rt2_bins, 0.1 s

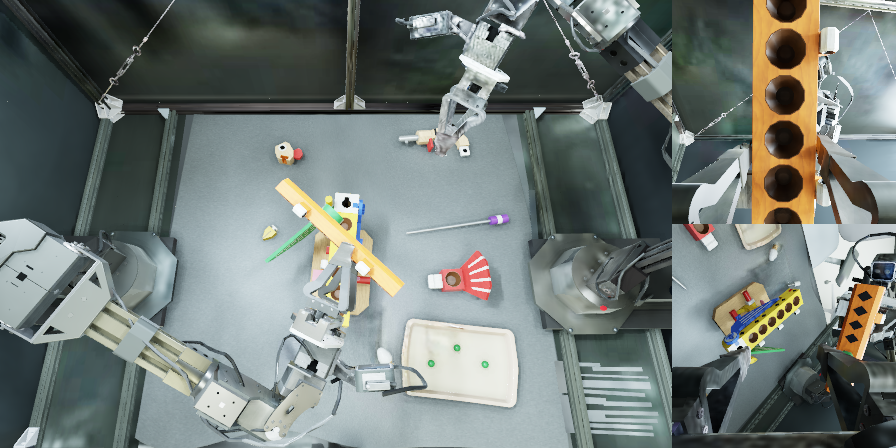R 132 -115 355, -55 40 -73, -64 36 68, 59. L -23 15 334, 88 -45 15, -10 13 99, 46. Camera -146 29 828, 32 1 -95, 1 -100 0

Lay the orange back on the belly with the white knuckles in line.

0 126 133 127 130 133 131 3 127 126 128 128 124 126 252
